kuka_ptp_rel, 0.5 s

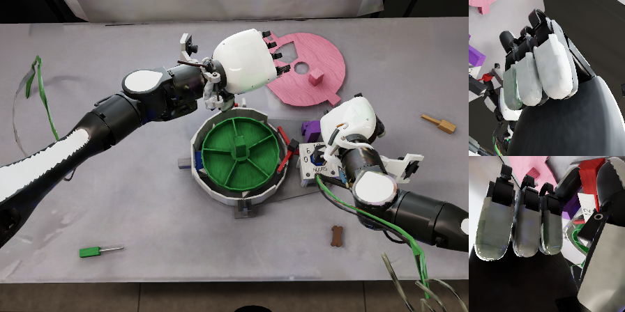R joints -26 -57 44 -84 -49 8, 423 -201 94, 0 0 -100, -100 -7 0, 14, tips 32 89 71, 37 52 75, 25 72 2, 41 69 -11, 56 66 -23. L joints 17 -80 84 74 -22 11, 536 -9 153, -11 -35 -93, 43 -86 27, 79, tips 24 -127 76, 29 -24 86, 11 -76 7, 25 -76 -5, 41 -76 -18. Camera 149 -4 856, 33 4 -94, 1 -100 -3

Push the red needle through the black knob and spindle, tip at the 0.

R: PTP_REL {A1 1.29, A2 -2.17, A3 -0.08, A4 1.10, A5 -2.32, A6 -1.28}
R: GRIP(0.0)
L: GRIP(78.2)
